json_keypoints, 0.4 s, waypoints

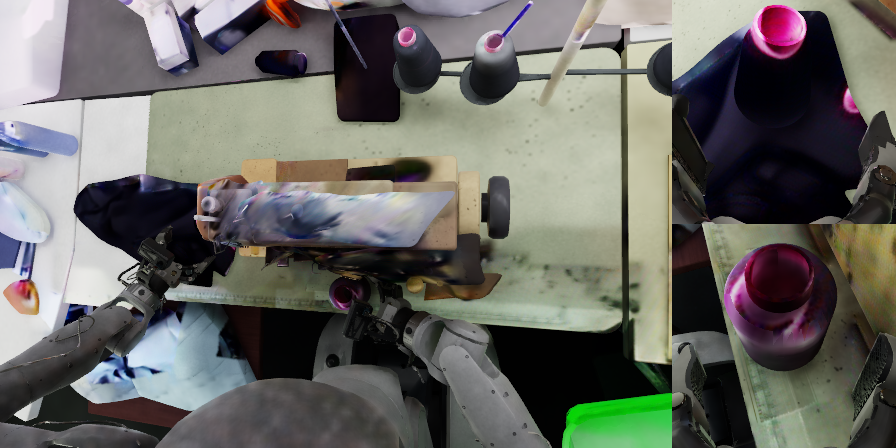R 194 19 67, 28 83 -48, 95 -32 0, 109. L 304 423 91, 76 -34 -56, -54 -80 -26, 107. Camera 305 -196 947, 5 30 -95, 2 -95 -30
{"right": {"points": [160.5, -80.3, 124.8, 133.2, 39.7, 66.6, 255.1, -1.3, 67.0]}, "left": {"points": [213.0, 463.9, 157.6, 269.6, 372.6, 74.4, 338.8, 474.3, 107.6]}}

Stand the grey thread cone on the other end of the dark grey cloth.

{"right": {"points": [123.4, -146.7, 141.4, 113.0, -22.5, 86.5, 228.7, -79.4, 87.3]}, "left": {"points": [161.3, 471.9, 176.2, 187.1, 357.8, 106.7, 278.7, 447.5, 111.9]}}
